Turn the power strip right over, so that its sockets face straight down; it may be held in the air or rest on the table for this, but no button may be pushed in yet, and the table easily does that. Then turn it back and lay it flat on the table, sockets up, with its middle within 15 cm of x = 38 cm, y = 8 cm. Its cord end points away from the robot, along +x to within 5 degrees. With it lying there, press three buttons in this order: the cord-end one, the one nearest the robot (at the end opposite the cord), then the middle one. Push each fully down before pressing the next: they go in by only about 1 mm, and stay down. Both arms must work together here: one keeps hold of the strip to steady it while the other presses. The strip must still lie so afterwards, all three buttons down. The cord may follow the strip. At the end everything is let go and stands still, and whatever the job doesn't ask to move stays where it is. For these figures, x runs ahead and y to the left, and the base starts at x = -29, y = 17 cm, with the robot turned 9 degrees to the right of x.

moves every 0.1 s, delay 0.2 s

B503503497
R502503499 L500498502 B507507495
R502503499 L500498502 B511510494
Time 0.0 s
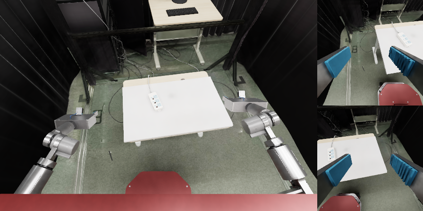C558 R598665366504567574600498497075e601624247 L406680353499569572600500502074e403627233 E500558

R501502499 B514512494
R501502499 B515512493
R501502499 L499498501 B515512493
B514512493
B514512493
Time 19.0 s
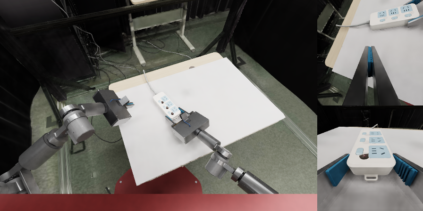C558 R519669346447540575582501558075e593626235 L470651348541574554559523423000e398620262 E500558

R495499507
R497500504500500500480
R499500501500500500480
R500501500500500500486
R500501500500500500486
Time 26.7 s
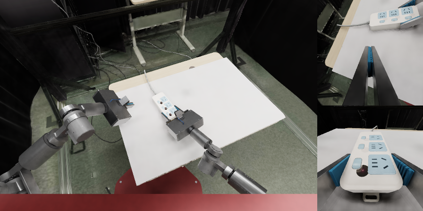C558 R514669349451540578585501553069e586626236 L470651348541574554559523423000e398620262 E500558

R500501500500500500486
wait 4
R499494500
R499489500
R499487500498504503490
R498485500496507506490
R496483499494511513490
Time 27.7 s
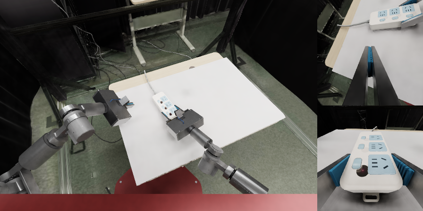C558 R514667349452541578586502551069e586625236 L470651348541574554559523423000e398620262 E500558

R496481499492514517490
R494479499492518523490
R494477499492521529490
R492477497493521534490e457488474
R493474499495522538490e482493488
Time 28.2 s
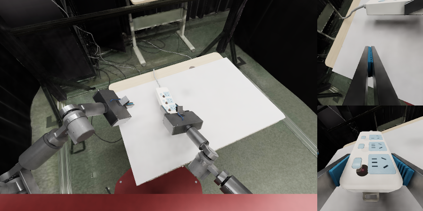C558 R512657348461538584590536526069e575624229 L470651348541574554559523423000e398620262 E500558

R493472499498521542490
R491466498500522550490
R489460497503521559490e531510524
R487453497506520567490e532509533
R487447496510516573490e532508540
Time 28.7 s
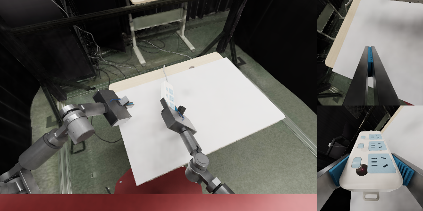C558 R511649348471528592564577497069e567622224 L470651348541574554559523423000e398620262 E500558

R487443495513512577490e525504544
R488442494514505580490e522502546
R489442494515499581490e515499546
R491445494514491579490e514497545
R493448493513485577490e511495544
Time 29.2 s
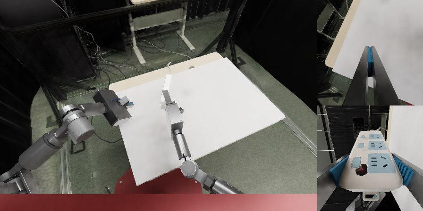C558 R508636349478503598496600496069e574624235 L470651348541574554559523423000e398620262 E500558

R494453494509479573490e514495540
R496458495505474569490e514494537
R498466497500472561490e518495532
R499472498497471553490e519495527
R499480499495476539490e518496519
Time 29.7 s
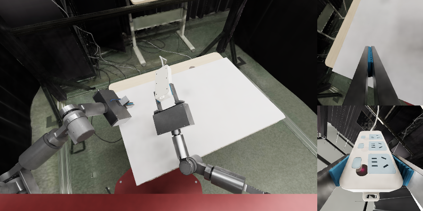C558 R506619347473470591416554493069e579622249 L470651348541574554559523423000e398620262 E500558

R500487500494483525490
R500493500495490514490
R500495500497495507490
R500498500499498503490
hold
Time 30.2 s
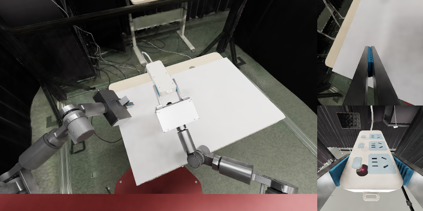C558 R506612347464460584408501461069e587621256 L470651348541574554559523423000e398620262 E500558

hold
hold
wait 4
R501501500501502498490
R502501500503504495490
R501505500505508488490
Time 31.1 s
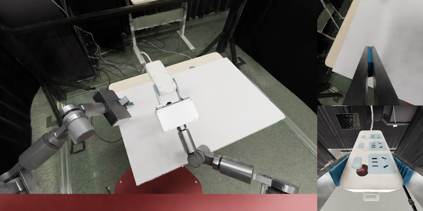C558 R506611347464460584408500461069e587621256 L470651348541574554559523423000e398620262 E500558

R500509500506512483490
R500512500507517475490
R500515500507520468490
R500518500504520465490
R500519500501519462490
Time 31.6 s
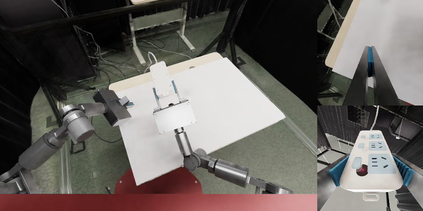C558 R506615347469462587408536483069e582621253 L470651348541574554559523423000e398620262 E500558

R500522500498516461490e498503488
R501524500497514461490e499503489
R500526499495510459490
R500527499493507459490
R501527499492503459490
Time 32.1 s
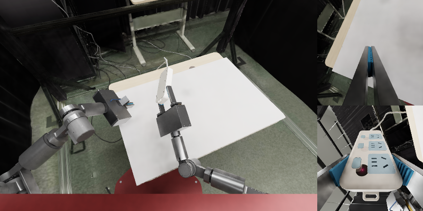C558 R506626347476482595457590506069e579623246 L470651348541574554559523423000e398620262 E500558

R500528498491500458490
R500528498492496459490e501502489 L504500501
R500528498492493460490e501501495 L507500503
R501529498494490460490 L515498507
R500529497495487460490 L521497510
